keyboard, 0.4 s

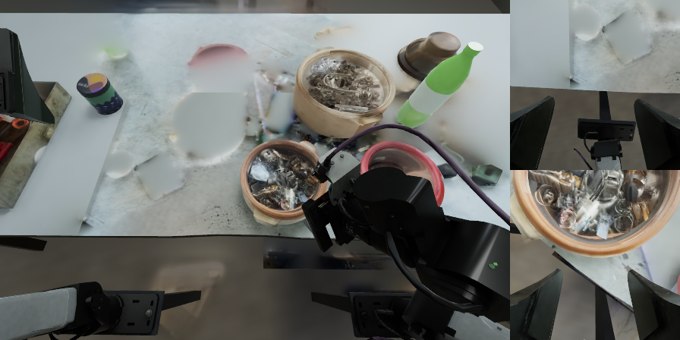R 134 447 131, -41 71 57, 81 0 59, 71. L -359 259 225, -2 88 47, 100 1 2, 85. Camera 564, 0 89 45, 100 0 0

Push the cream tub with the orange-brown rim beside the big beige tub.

R> a2 f60 w2 k1 l1 x1
